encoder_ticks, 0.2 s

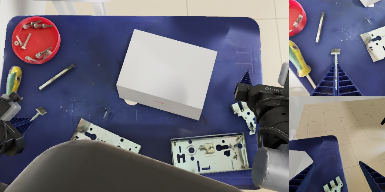R joints 1 -8 2 -121 -13 57 -95, 443 -213 142, 81 13 -57, 16 -99 1, 103. L joints 43 38 0 -124 51 33 121, 188 295 40, 56 -27 -79, -43 -90 0, 6. Camera 137 -16 906, 22 7 -97, 31 -95 0
2065,1951,2069,670,1904,2691,967,103,2542,2484,2043,642,2632,2424,3429,6

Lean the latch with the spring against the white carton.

2065,1951,2069,670,1904,2691,967,103,2542,2486,2043,639,2630,2425,3430,0
